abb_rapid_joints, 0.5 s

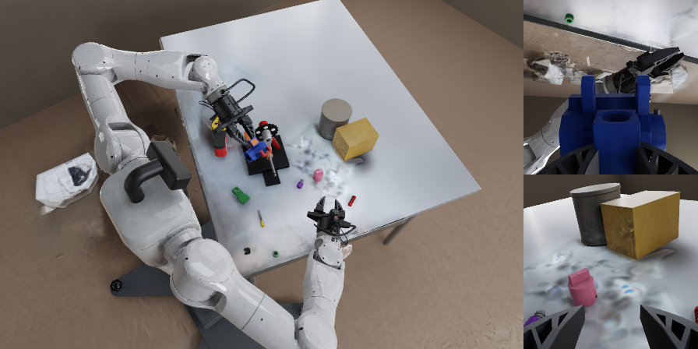R joints -33 -22 -7 -95 76 -18 8, 502 -163 92, 71 65 -27, 64 -76 -14, 39. L joints -56 -15 57 -119 101 -14 49, 341 87 316, 8 -86 -50, 99 11 -4, 25. Camera -6 -449 1199, 30 41 -86, 81 -59 0
T_ROB_R: MoveAbsJ [-33.0,-22.4,-6.8,-95.4,76.4,-18.1,8.3], vmax, fine, tool0;
T_ROB_R: g_MoveTo 39.0;
T_ROB_L: MoveAbsJ [-56.4,-15.5,57.4,-118.5,100.7,-13.6,49.0], vmax, fine, tool0;
T_ROB_L: g_MoveTo 25.1;

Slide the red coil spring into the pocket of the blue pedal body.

T_ROB_R: MoveAbsJ [-32.1,-24.0,-6.9,-94.5,76.4,-13.2,2.2], vmax, fine, tool0;
T_ROB_R: g_MoveTo 38.1;
T_ROB_L: g_MoveTo 0.0;
